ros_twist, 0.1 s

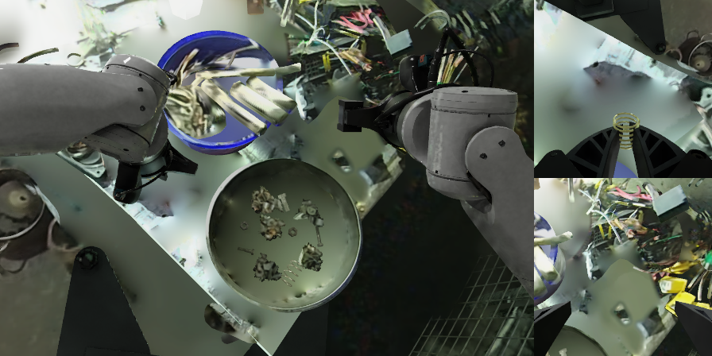R 459 -202 198, 53 9 -84, 17 -99 -1, 89. L 372 119 68, 9 -1 -100, 17 99 0, 16. Camera 104 6 852, 34 -8 -94, 11 -99 13

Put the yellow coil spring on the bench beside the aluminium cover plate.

right_twist: {linear: {x: 0.000, y: 0.000, z: 0.000}, angular: {x: 0.00, y: 0.00, z: 0.00}}
right_gripper: {position: 0.089}
left_twist: {linear: {x: 0.011, y: -0.008, z: -0.061}, angular: {x: -0.02, y: -0.04, z: -0.02}}
left_gripper: {position: 0.011}
